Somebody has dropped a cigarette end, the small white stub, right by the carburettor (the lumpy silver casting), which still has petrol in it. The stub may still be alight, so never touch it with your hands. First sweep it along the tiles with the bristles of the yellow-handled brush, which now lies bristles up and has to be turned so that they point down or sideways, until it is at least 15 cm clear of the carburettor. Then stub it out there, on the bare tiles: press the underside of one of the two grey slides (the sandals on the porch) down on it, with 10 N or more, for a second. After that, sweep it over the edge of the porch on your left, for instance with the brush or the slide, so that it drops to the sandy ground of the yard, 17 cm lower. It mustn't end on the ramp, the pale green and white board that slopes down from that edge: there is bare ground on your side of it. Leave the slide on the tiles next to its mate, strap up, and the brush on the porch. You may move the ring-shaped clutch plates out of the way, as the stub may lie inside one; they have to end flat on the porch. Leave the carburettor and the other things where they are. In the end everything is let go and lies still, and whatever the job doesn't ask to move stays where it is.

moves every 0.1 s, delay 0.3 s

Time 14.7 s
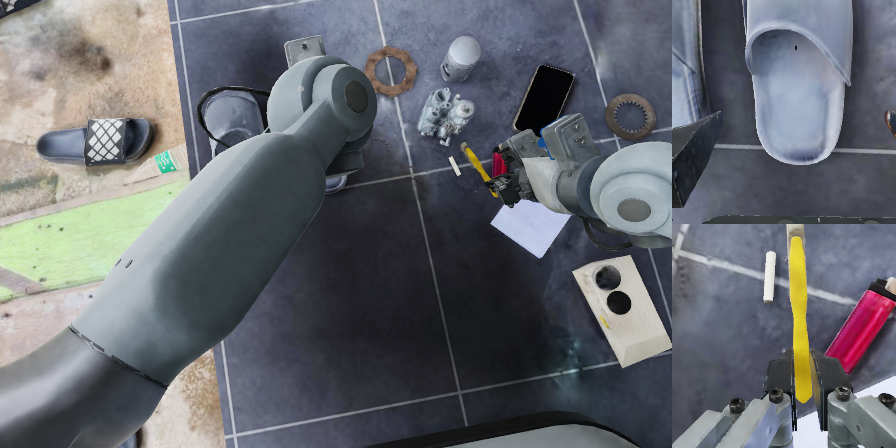C582 R567670294485595526586500551011e645554231 L490655306494597525598500522099e452550214

R474503485500495501491
R466502478500492501491
R462501474499491500491e485500512
R461500473499491500491e483499514
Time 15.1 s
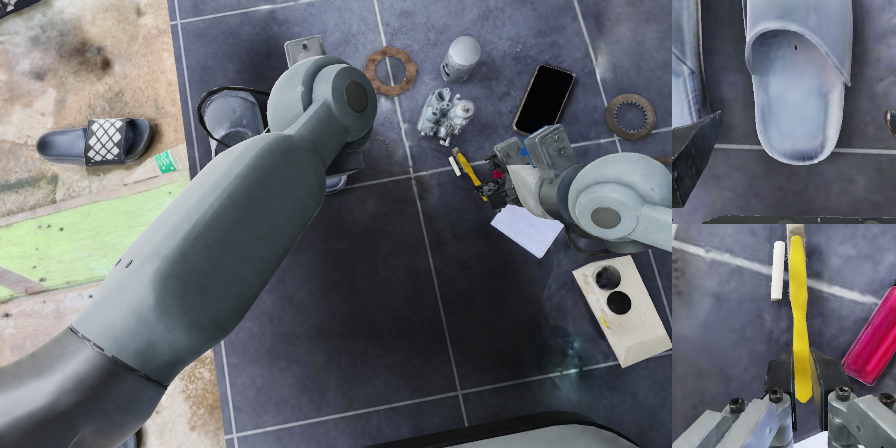C582 R561675291484595526585499553011e640554235 L490655306494597525598500522099e452550214

R463500474500491501490
R465500473500492501491
R465500472501493500491
R465500470500494500491e480504507
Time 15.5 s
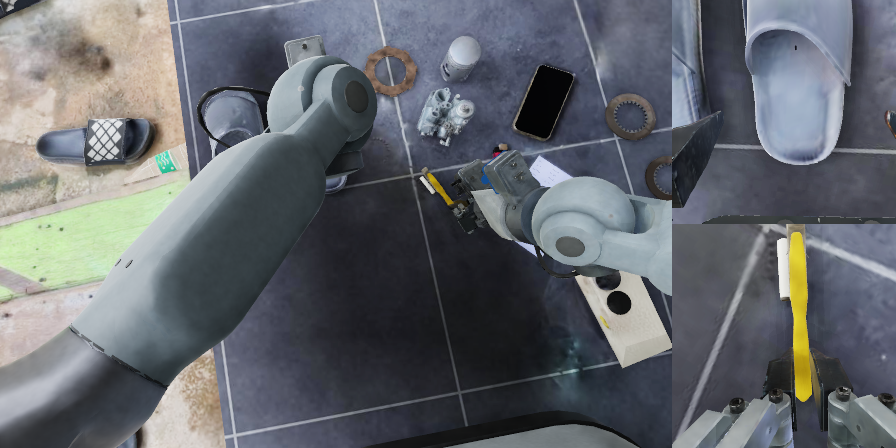C582 R547675281481595523578500563011e634556237 L490655306494597525598500522099e452550214

R465501467499495501491e480503508
R467499472500495501491
R470500472500496500491
R472500472
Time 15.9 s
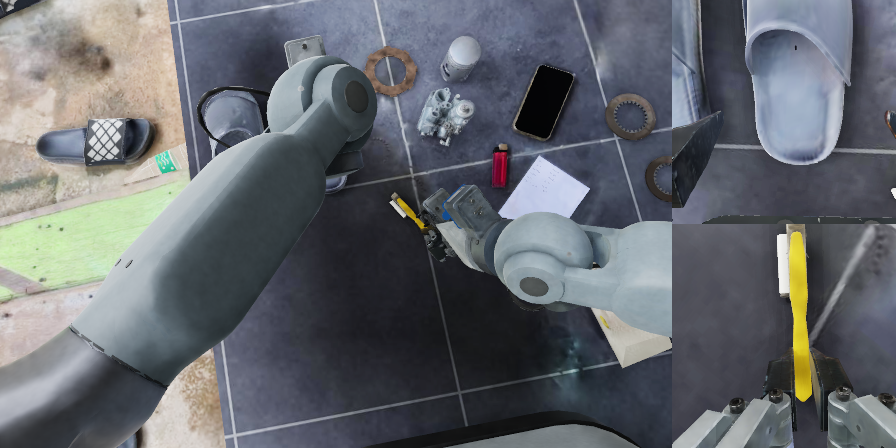C582 R534675270479595522573500569011e628559238 L490655306494597525598500522099e452550214

R475501473500498500491e481503504
R477501475e481500507
R481499483501498501491
R483499485500498501491
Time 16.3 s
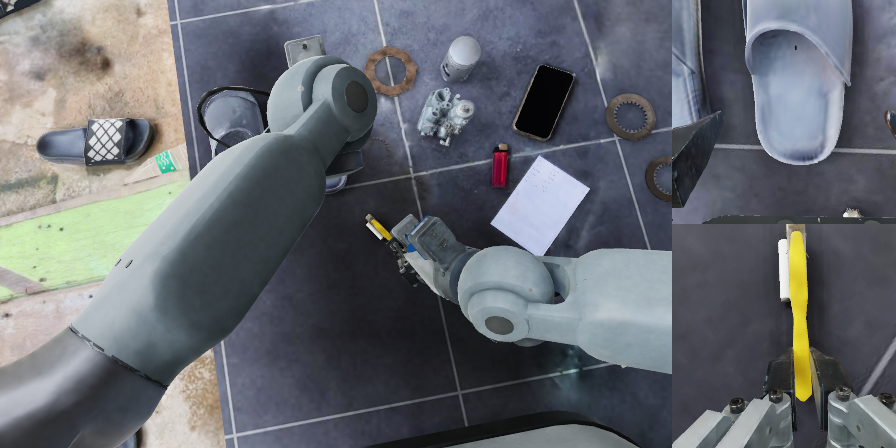C582 R524675259479595521571500571011e621561239 L490655306494597525598500522099e452550214

R493491494
R500483500
R520473505e524481515
R533466503e537474516
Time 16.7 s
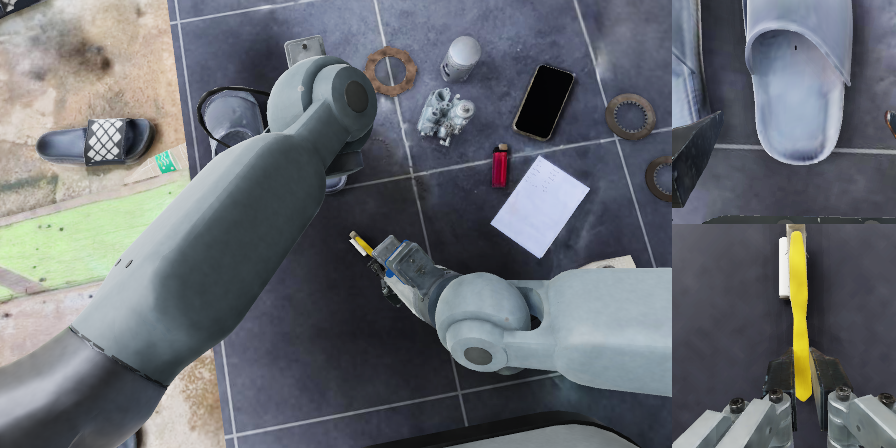C582 R519674255478595521569500572011e619559241 L490655306494597525598500522099e452550214

R549479491
R554493477
R561504469499500500491
R560503471
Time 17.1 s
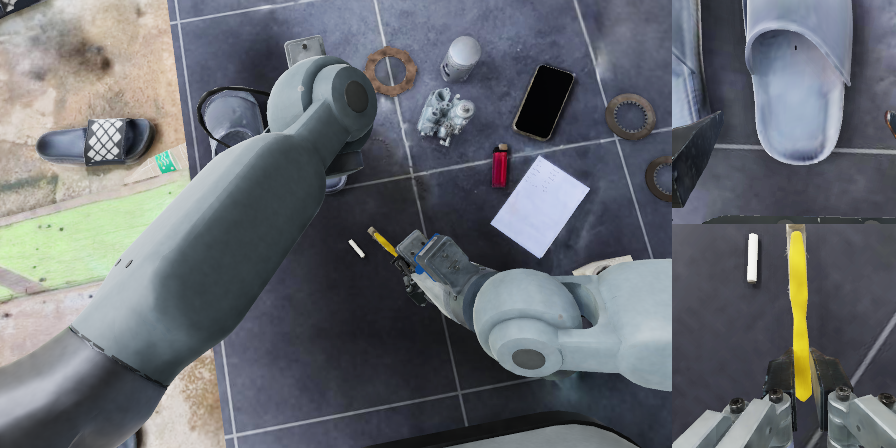C582 R532664257478595522570499572011e631553242 L490655306494597525598500522099e452550214

R559503472
R561503472
R559504472499501500491
R558504473e539478472
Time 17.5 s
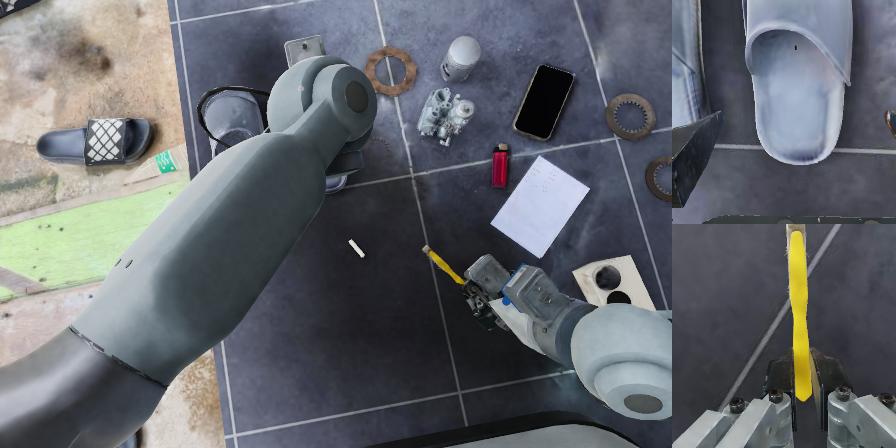C582 R561666245478595522570499572011e652544235 L490655306494597525598500522099e452550214

R541503480e528484476
R529502486
R509499495
R503500497
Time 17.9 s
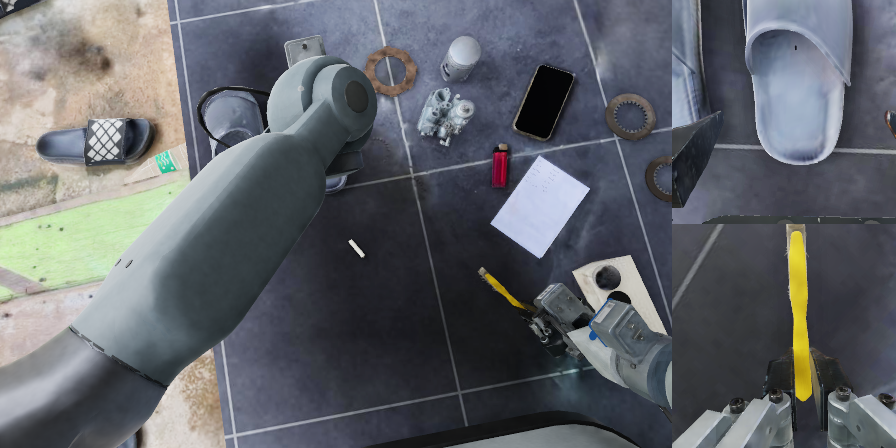C582 R581667237480596521570499571011e664537229 L490655306494597525598500522099e452550214

R498500498
R498500499
R498500499
R498500499
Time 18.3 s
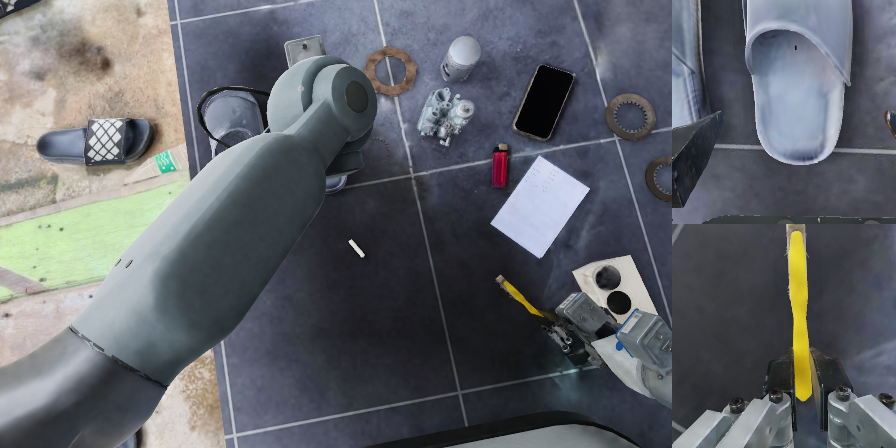C582 R583667236479595522570499571011e666535226 L490655306494597525598500522099e452550215

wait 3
R499508500 L500507499
R499517500 L500514499
R502522500 L499530498
R503522501 L500542496e516504509
R503513501500500500540 L498542494e516503510
R503505501500500500540 L494535497
R503501500500500499540 L495524501
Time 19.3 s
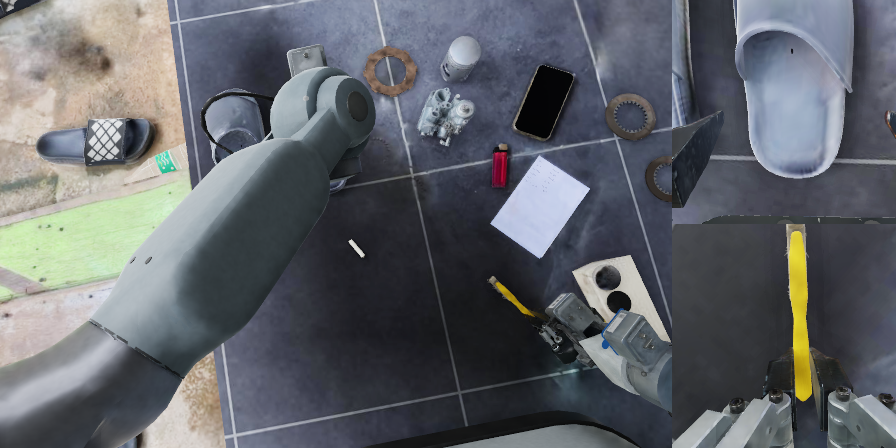C582 R582675235478595521570500571013e664538226 L492667306495597526598499522099e456552216

R503501500500500499520 L496519499
R502501500500500499507 L497512497499500501460
L499506497499500501460
L500502499500500500460
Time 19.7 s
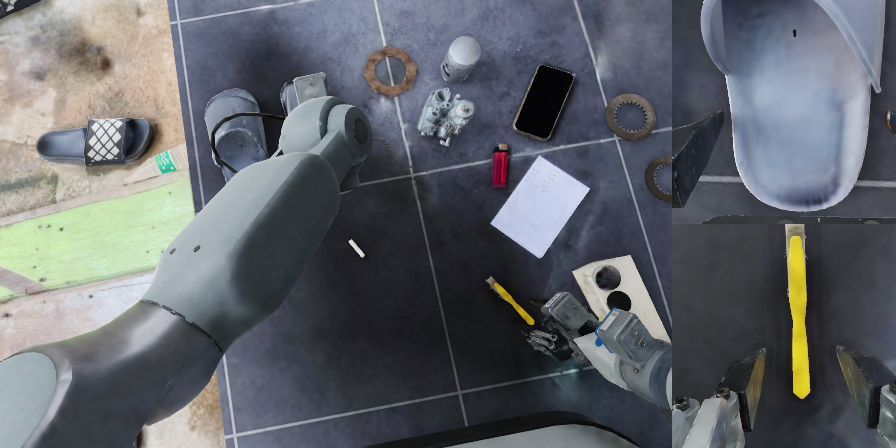C582 R582675236478595522570500571055e663539227 L491675307495596526598500522099e461553219

L501502499500500500460
L501502498500500500460
L501502498500500500460
L501501498500500500460
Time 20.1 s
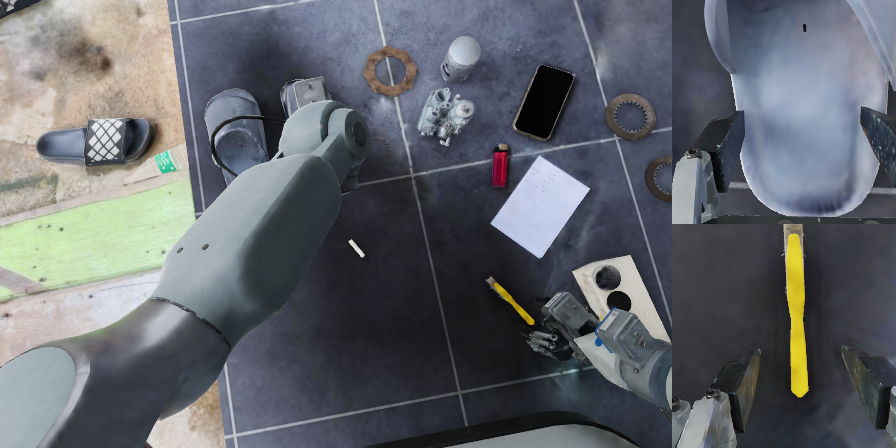C582 R583675236478595522570500571055e663539227 L490676307494597525598500522070e462553219

L501501498
hold
hold
hold
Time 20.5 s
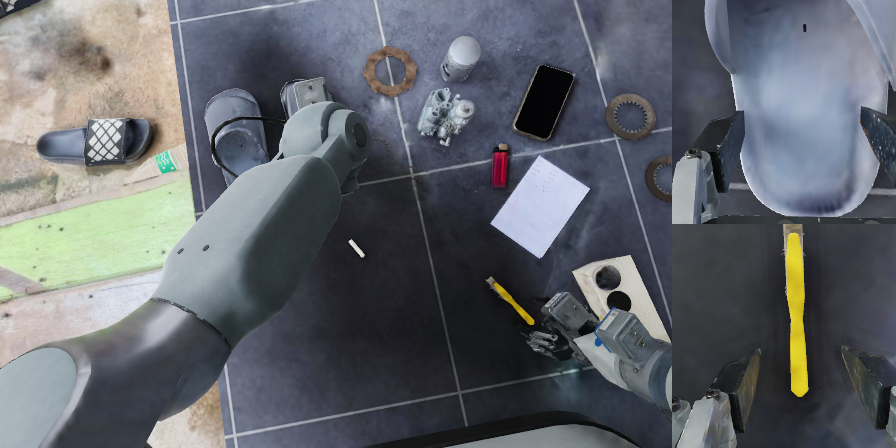C582 R583675235479595521570500571055e664538226 L490676306494596526598500522070e460553218

R500492500 L500491499
R500485500 L500481499
R500466501 L505464489
R499451502 L512452481501499499490
R508445506500500502510 L525466463502499498490
R518446508500500502510e531455482 L534485448502498498490
R538460513501500501524e531451476 L535499434500498499490
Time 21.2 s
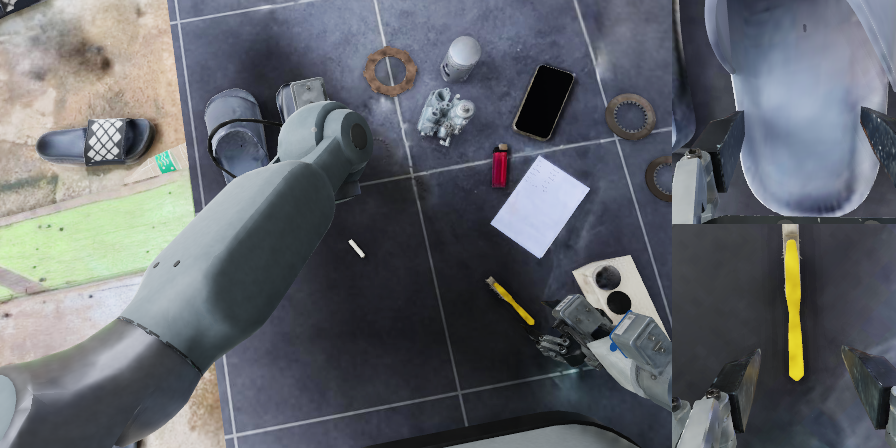C582 R585664235480596521570499571055e669531225 L490666300492597524597502524070e454553213

R545471514501500501519 L532499436500498499490
R552479515501501500527 L528504446501498499490
R548480517501501500518 L524511452
R535486513501500500517 L513522472500499499490
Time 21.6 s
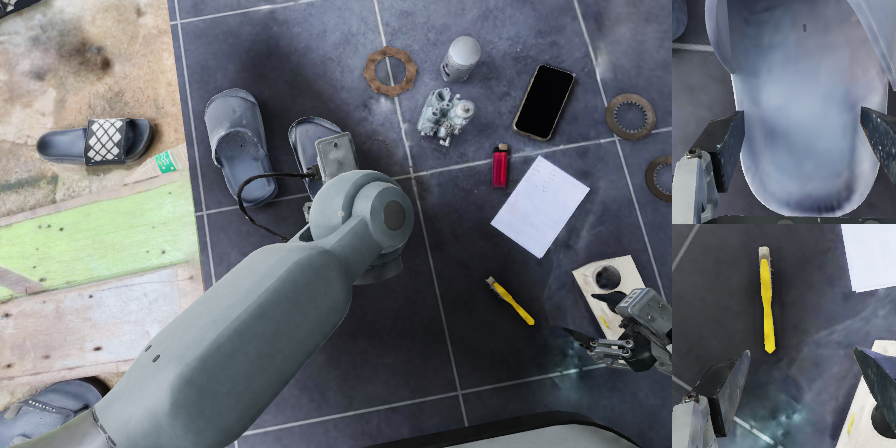C582 R598648238479595521570500572079e679514218 L501663276492597524596501528070e447555201

R523490511501500500508 L504529490e513513491
R509495506500500500505 L496524504e513511497
R504498505 L497519503
R500499502 L497513505
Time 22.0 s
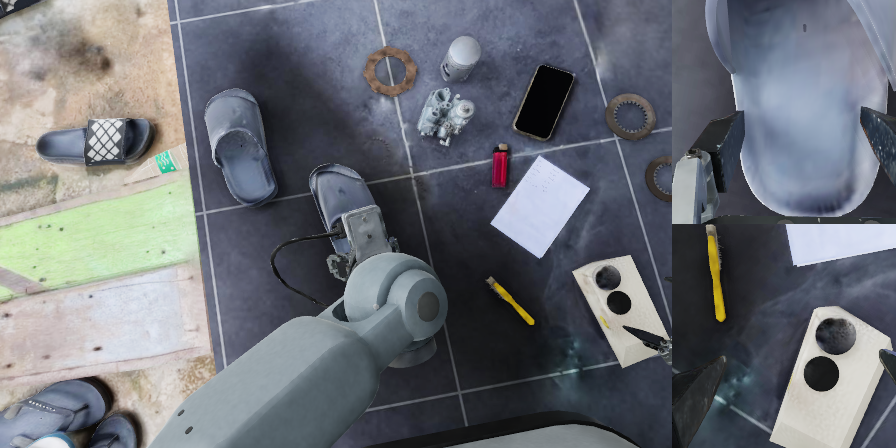C582 R613643243479595521570500571101e684501212 L508672263493597525596499529070e448560194

R499499501 L498510505
R499499502 L497508504
R499499502 L497506502
L497504501
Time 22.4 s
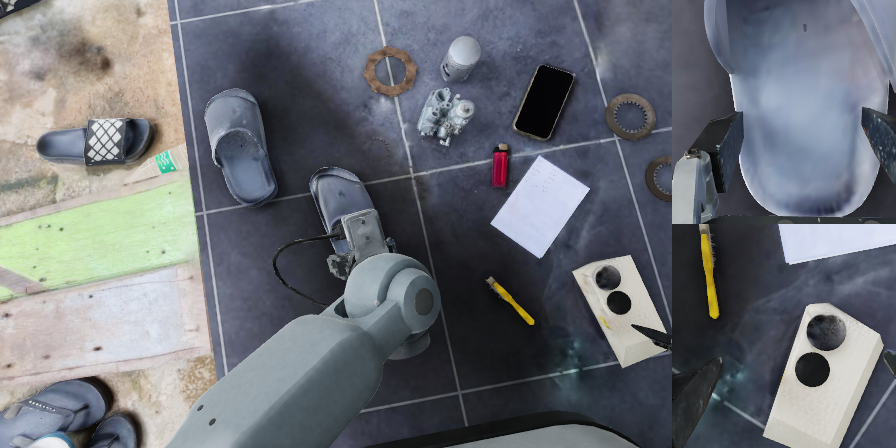C582 R614643243479596521570500571101e685500211 L508676264493597525595500530071e451562193

L497503501
L497503501
L497503501
L497503501
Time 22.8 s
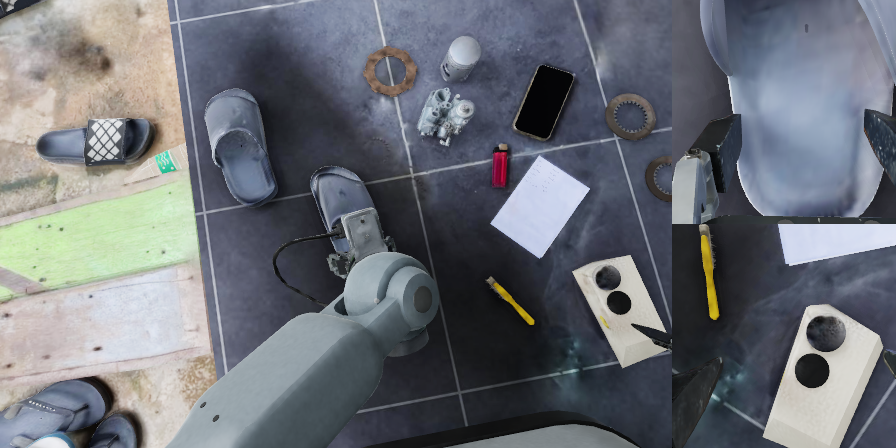C582 R613642244479595521570500571101e685500211 L508677264493597525595499530070e451562193

L497503501
L497503501
L497503501
L497503501
L497503501
L497503501
L497503501
L497503500
L497503500
L497503501
L497503501
L497503500
L497503500
L497503500
L497503500
L497503500
L497495500
L497488500
L509477497500496501490
L524468497501491500490
L547478493502485498490
L558493488501481499490
L559503483500481499490e555528494
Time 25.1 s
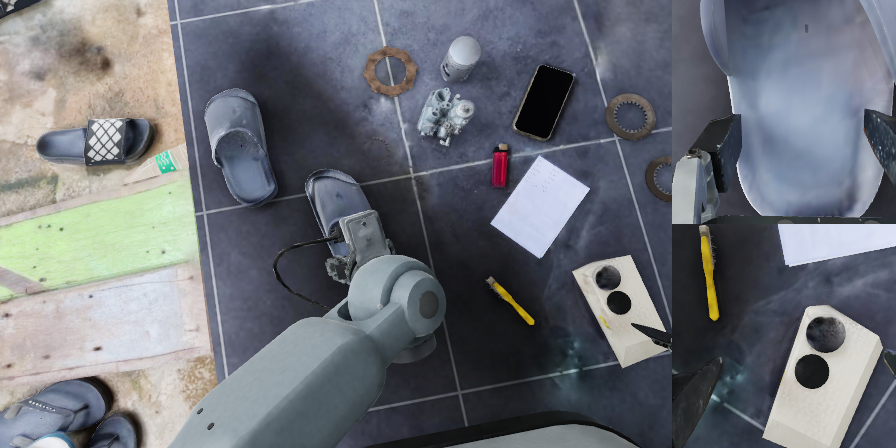C582 R613642244479595521570500571101e685500211 L510670261489597523593502536070e454564192

L551505485500481500490e553523493
L527511491500487500490
L512514498500495500490
L495510503
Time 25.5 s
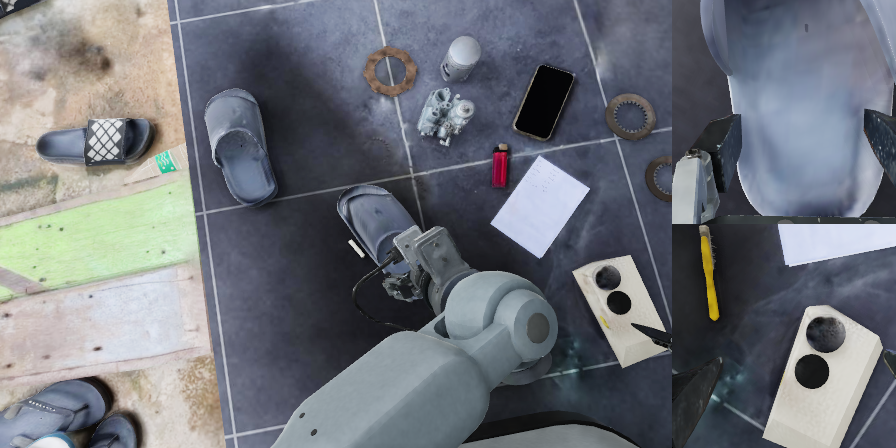C582 R613642244479595521570500571101e685500211 L534670254485597520579500561070e470572191

L498502504
L500498505
L500498505
L499498505
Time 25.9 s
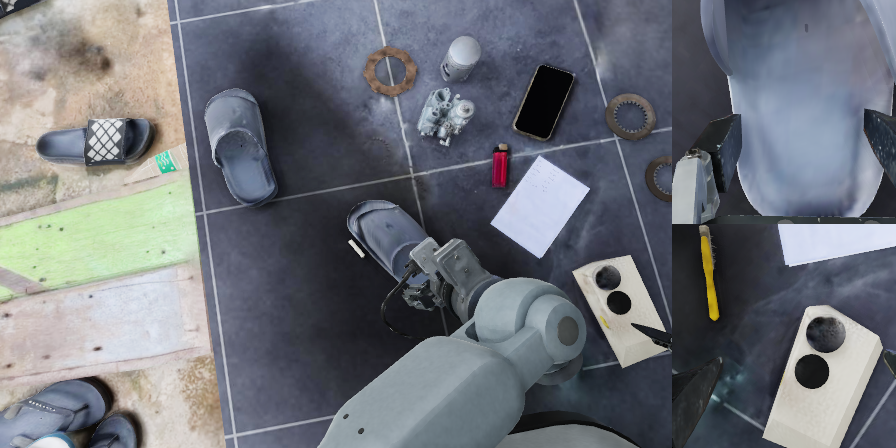C582 R613642244479595521570500571101e685500211 L535673253483597519578501563070e476574190

L499499505
L499499504
L500499503
L500499502
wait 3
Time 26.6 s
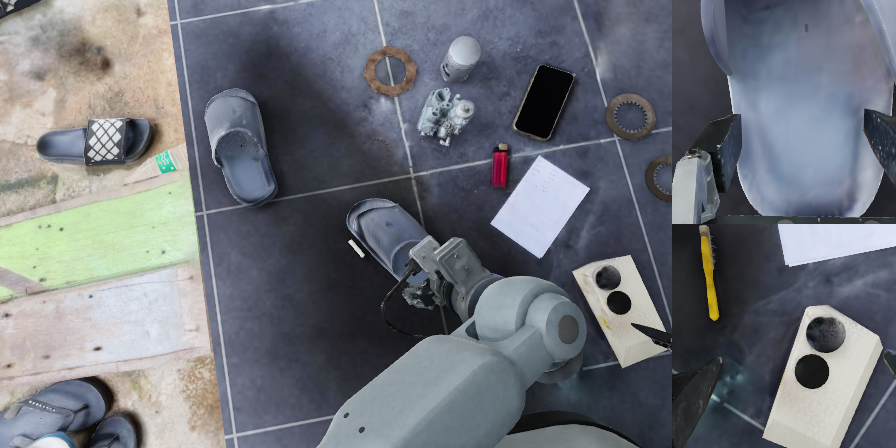C582 R613642244479595521570500571101e685500211 L535673254483597520577501563070e476574191

L498503502500501500490
L496506503500502500490
L492510502500503500490
L490513500500504501490
L485509492500503501490
L483504486
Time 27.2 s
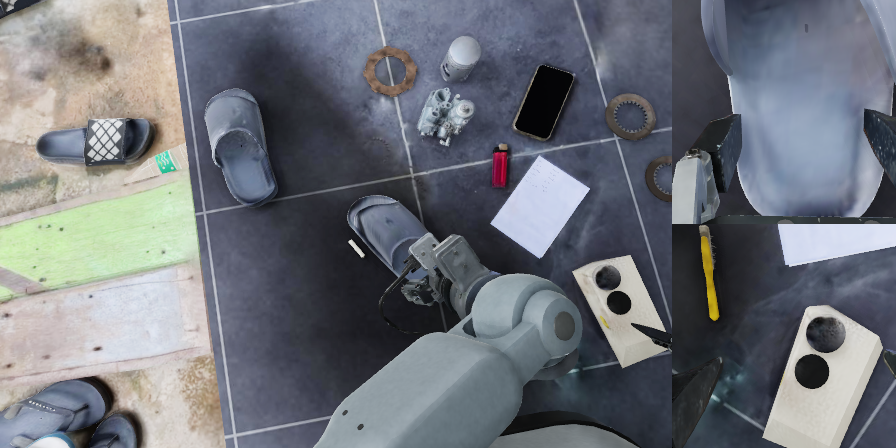C582 R613642244479595521570500571101e685500211 L534675256485597521579499561070e474573190

L475502476499499500490e474495486
L472501470e471494481
L468501466499498500490
L469501464499497500490
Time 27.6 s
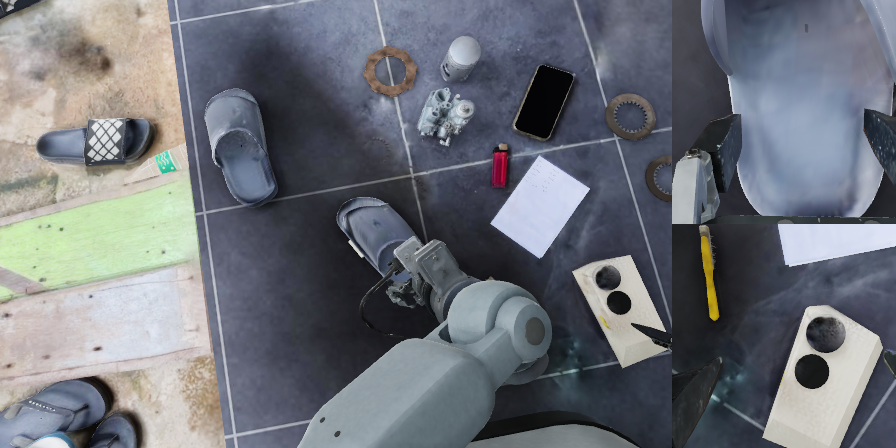C582 R613642244479595521570500571101e685500211 L525677251484596522579500561070e467572186

L469500464
L467500465499498500490
L468500464500497500490
L469500464500496500490
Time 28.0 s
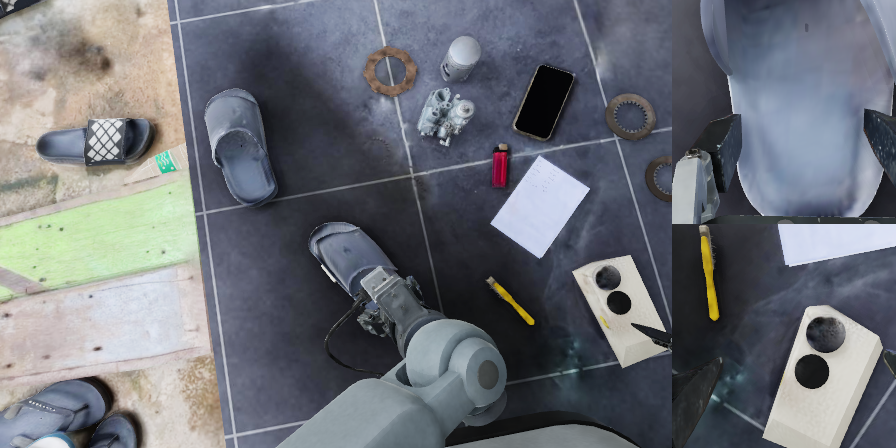C582 R613642244479595521570500571101e685500211 L514677240483596521578500563070e457569178

L470500463499497499490
L469500464499497499490
L469500463499496500490e481483468
L471500462499496500490e484483468
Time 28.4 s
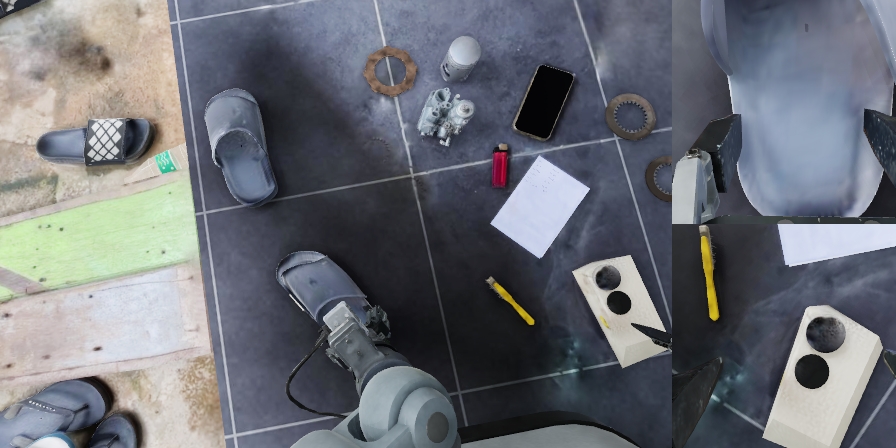C582 R613642244479595521570500571101e685500211 L499677225482596520574500567070e445562166

L473500463499496500490
L473500465499496500490
L481500473
L485500478499498500490
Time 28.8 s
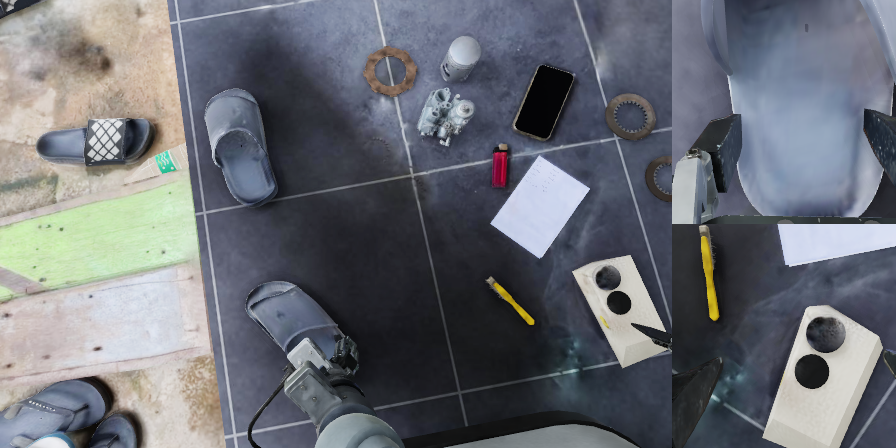C582 R613642244479595521570500571101e685500211 L487677212481596519570500571070e438555157

L493500487
L497500493
L500500497
L500500497
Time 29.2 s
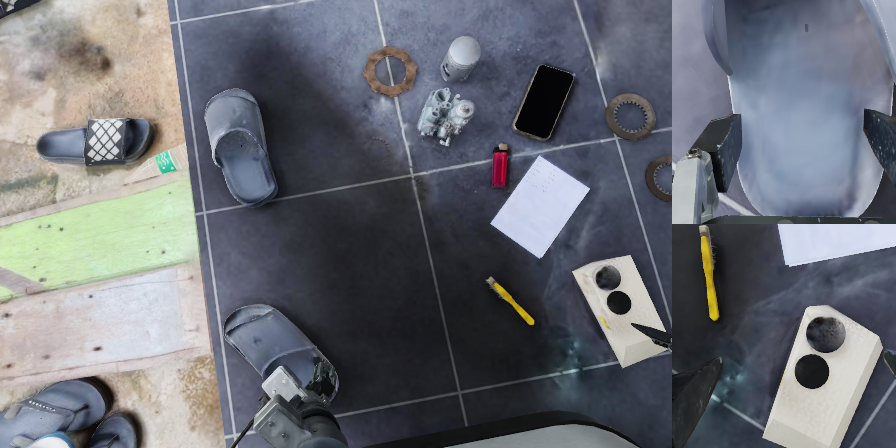C582 R613642244479595521570500571101e685500211 L482677206480596518569500573070e435551153

L500500497
L500500498
hold
hold
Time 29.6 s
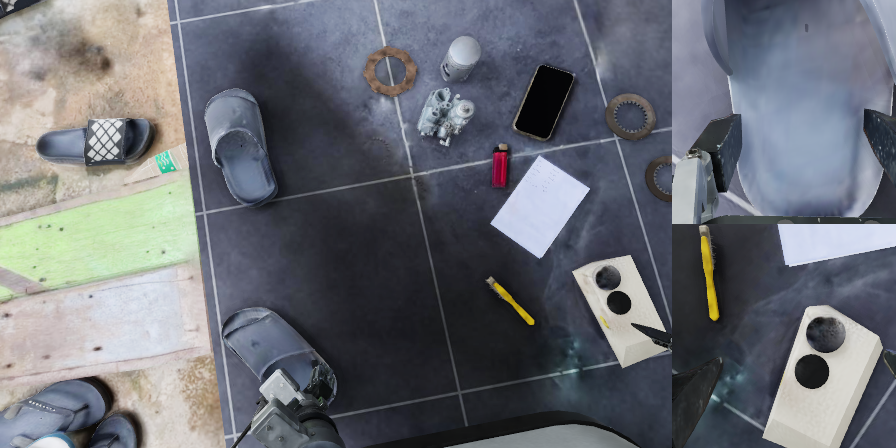C582 R613642244479595521570500571101e685500211 L482677206481596518569500573070e434551152

hold
L495501493
L490500487500499500490
L482500478500497500490
L480500474500496500490
L478500471499497500490
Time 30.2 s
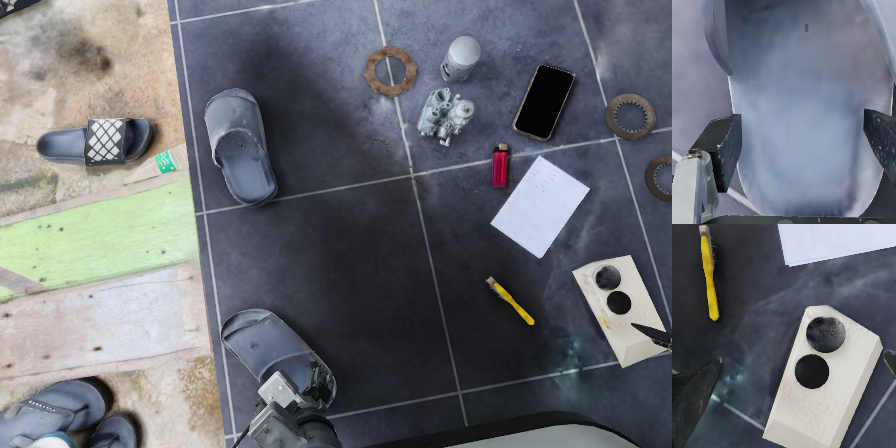C582 R613642244479595521570500571101e685500211 L480677203481596518568500573070e433549151

L480500472500497500490
L477500471
L474501470499500502490
L477497473500503501490
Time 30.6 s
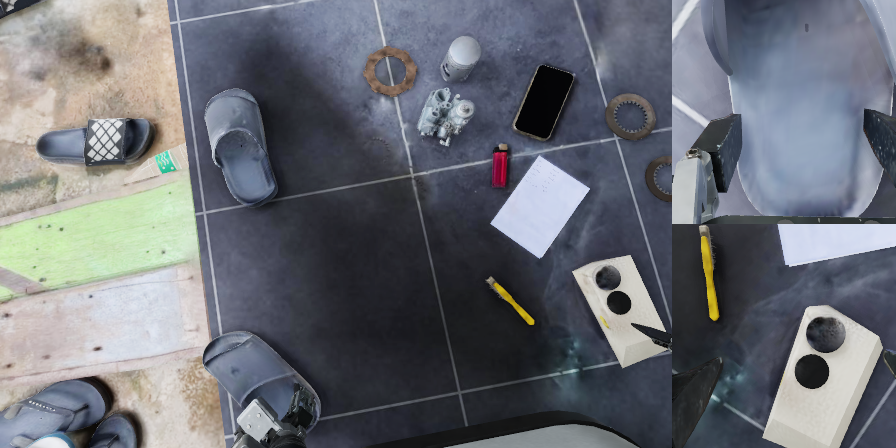C582 R613642244479595521570500571101e685500211 L472677191481597517565499576070e428541146

L480493471500504500490e491477486
L487487478499504500490e491478488
L494482489499503500490
L500487501
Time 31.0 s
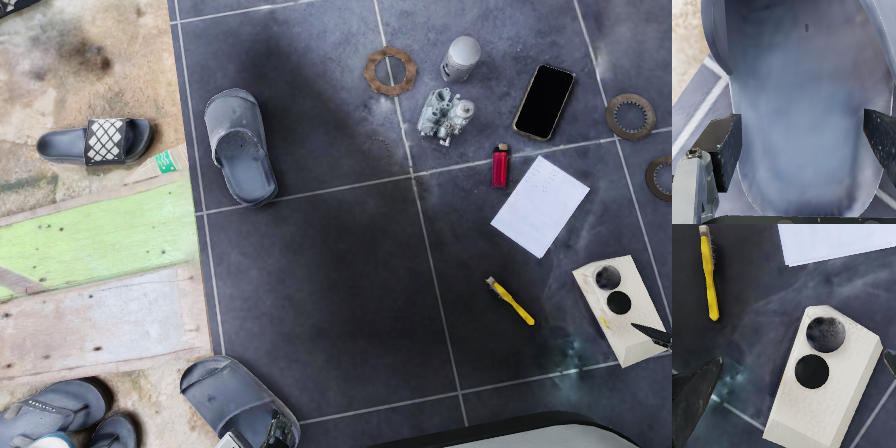C582 R613642244479595521570500571101e685500211 L462675180480596518567500574070e425534143

L501496501
hold
hold
hold
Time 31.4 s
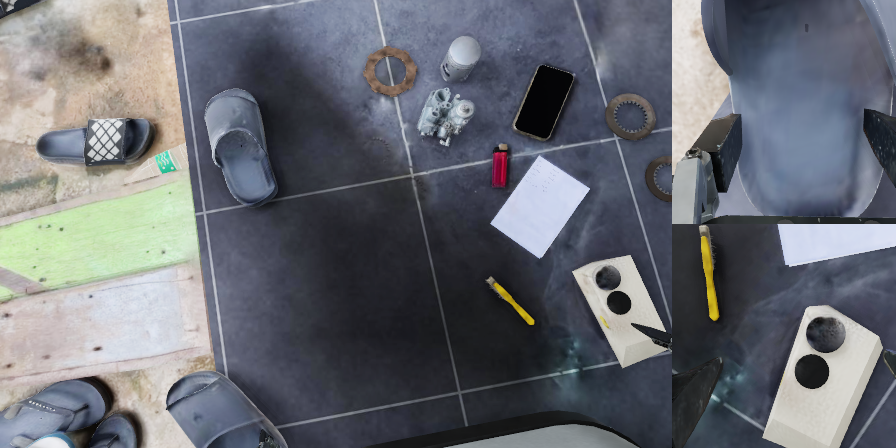C582 R613642244479595521570500571101e685500211 L462671179481597517569501573070e423529141

L502497510
L504493518
L509486541
L513480557
L521480569503504499490
L526483569502508499490
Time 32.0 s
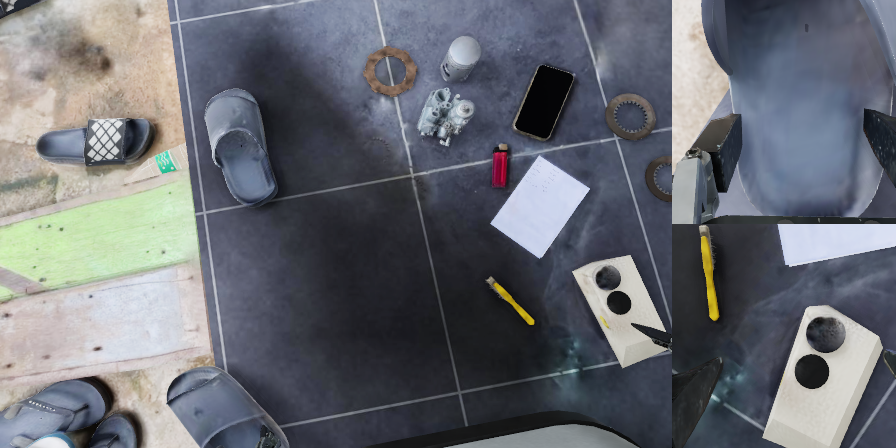C582 R613642244479595521570500571101e685500211 L462669184480597516569503572070e423531143

L533489565502513499490e516533515
L536493565503516500490e520536517
L539497560501516500490
L537498560501517500490
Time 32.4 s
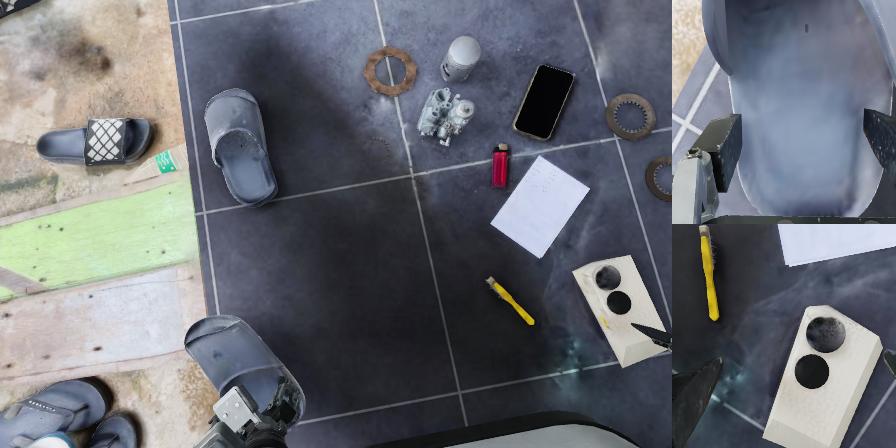C582 R613642244479595521570500571101e685500211 L475662212484597520579500562070e427541151

L534498562502517500490
L531499561501516501490
L524500565501514501490e525526537
L518500568501512501490e525522538
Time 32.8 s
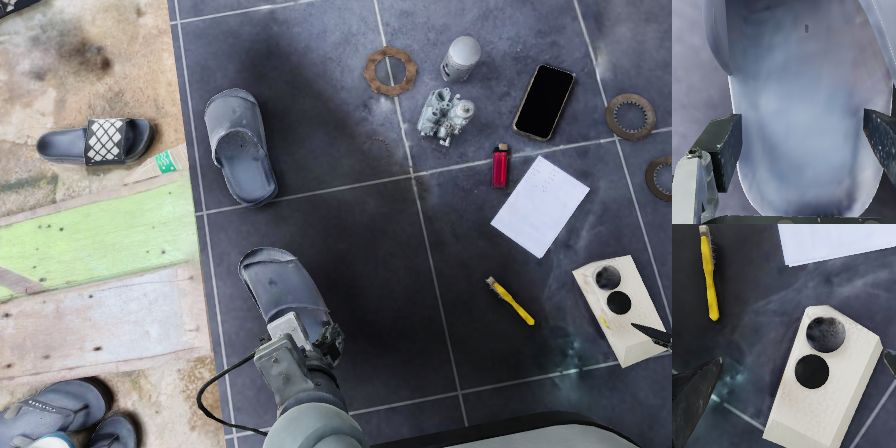C582 R613642244479595521570500571101e685500211 L490662235490596524591500541070e436553162

L506501570501508501490
L500501573501506501490
L490503573501503501490
L486504571
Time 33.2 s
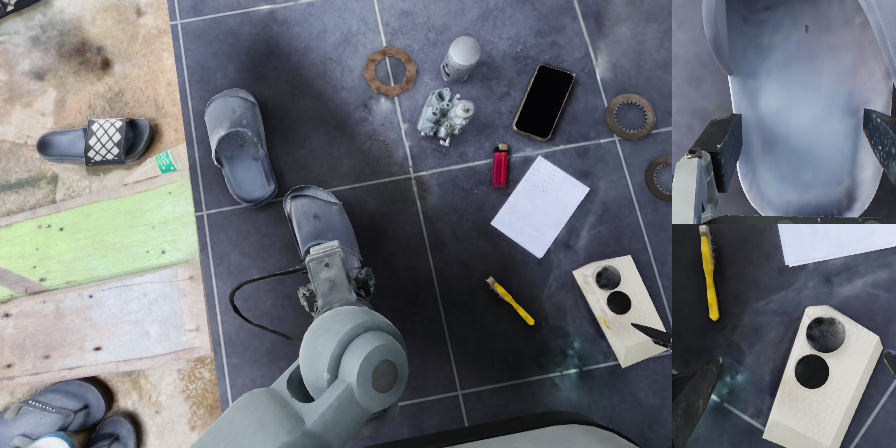C582 R613642244479595521570500571101e685500211 L498662257494596526597500526070e444560176

L481504570
L482503570500500501490
L482509563e517486552
L482515555e519484550
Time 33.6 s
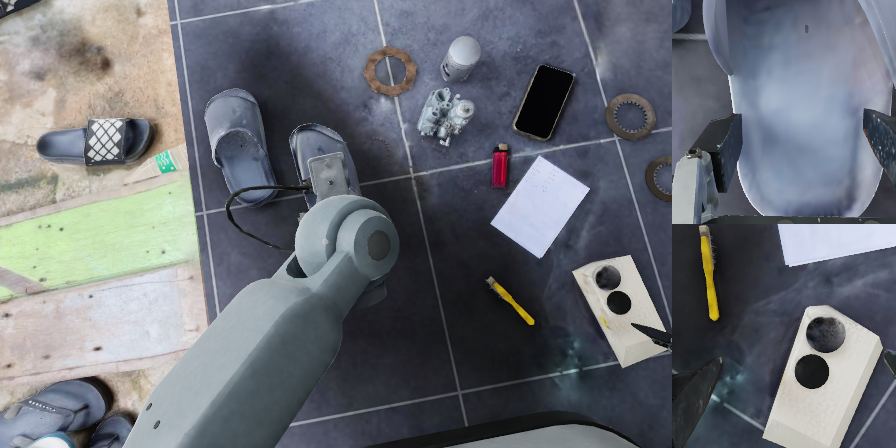C582 R613642244479595521570500571101e685500211 L496664285495596527597499522070e451561194

L485526530
L489532512
L493529499
L495520498
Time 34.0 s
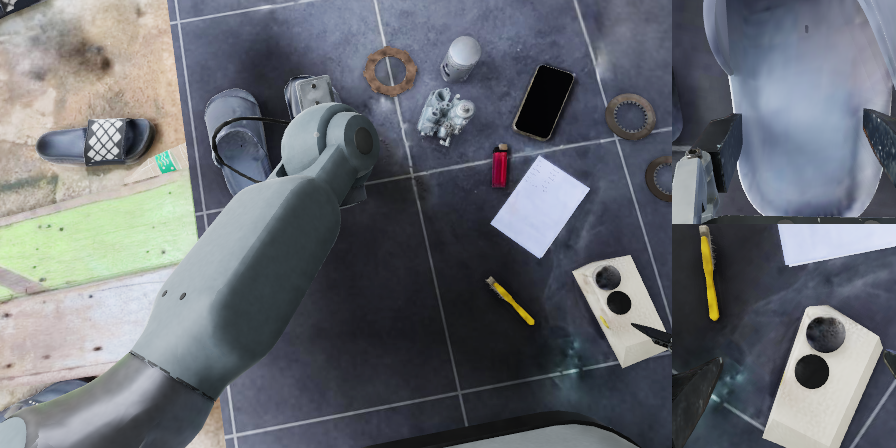C582 R613642244479595521570500571101e685500211 L492671306495596528598499522070e460558211

L497509500500500501532e500494509
L498503500500501501532e497492509
L498501500500501501528
L497500500500500500511
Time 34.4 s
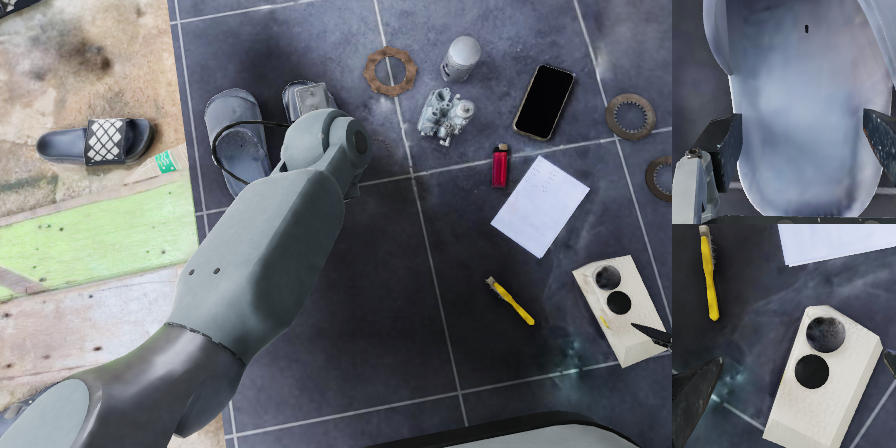C582 R613642244479595521570500571101e685500211 L491677306494596527597500523072e464558214

L497500500
L497500500
hold
hold
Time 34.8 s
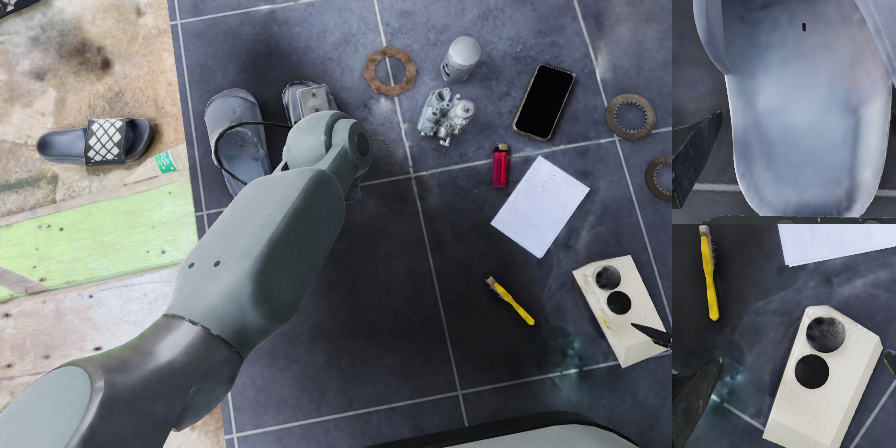C582 R613642244479595521570500571101e685500211 L491678306494596527598500522100e463557216

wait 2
L500490500
L500479500
L502457503
L505440504
L500433496e461479489
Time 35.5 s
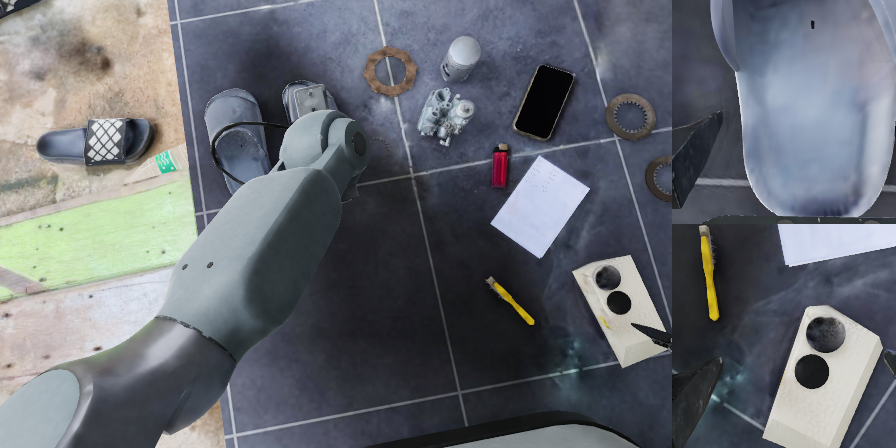C582 R613642244479595521570500571101e685500211 L489673305493596526597501522100e458554214

L495434486e456475484
L480455465
L475473452
L469487440
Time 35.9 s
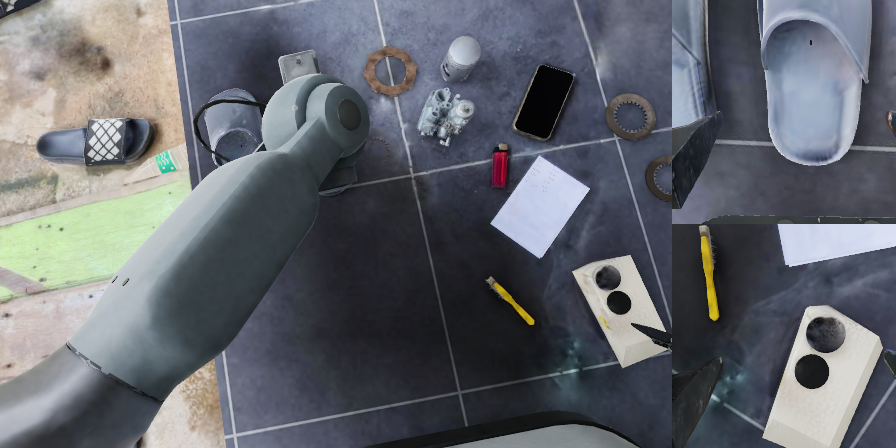C582 R613642244479595521570500571101e685500211 L486651302493596526597501523100e446549208

L470489440
L470489441499501499500e464468454
L469490441e468463455
L468490440
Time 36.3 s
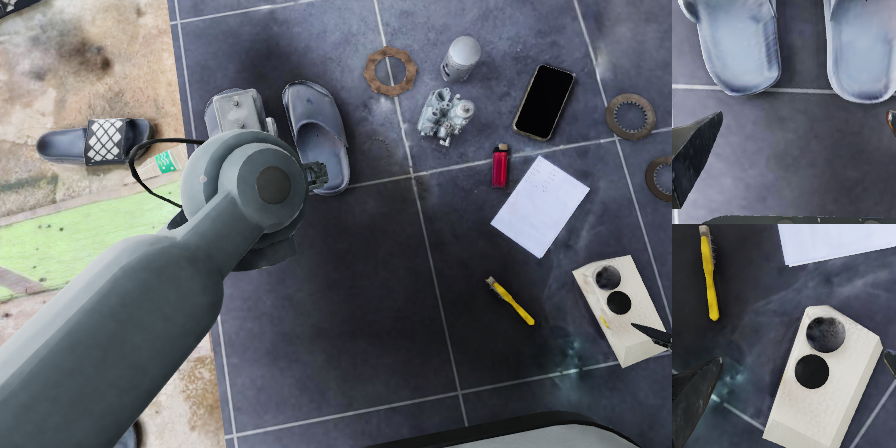C582 R613642244479595521570500571101e685500211 L470643278493596527597500523100e427537189

L468491439
L468491439
L468491439
L468492440
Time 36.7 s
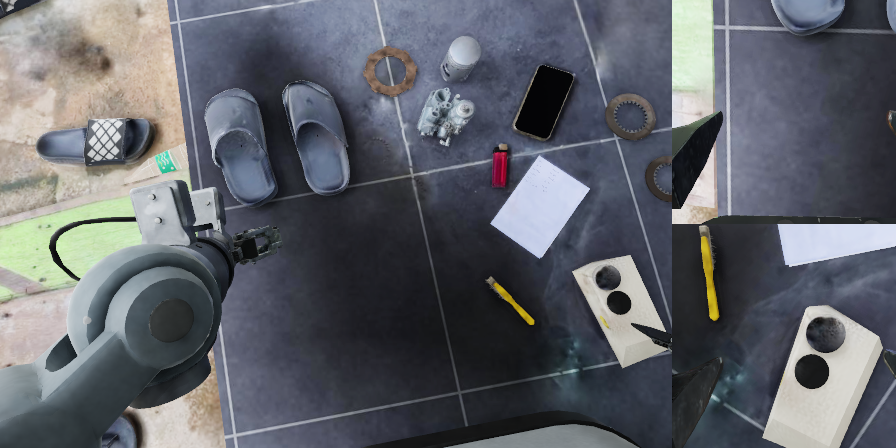C582 R613642244479595521570500571101e685500211 L457639258494596526597500522100e417523173

L468492441
L477494456
L485497469
L497498487
